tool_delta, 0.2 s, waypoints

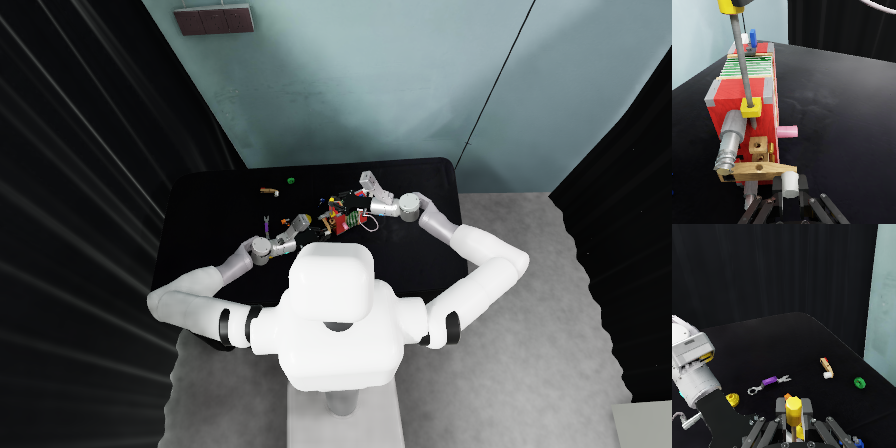R -9 1033 656, -93 26 26, 27 0 96, 14. L -36 1188 610, 82 38 43, 47 0 -88, 16. Camera 1278, 0 88 48, 100 0 0

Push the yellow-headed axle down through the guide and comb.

R492500502500500500486 L500500500500500500484
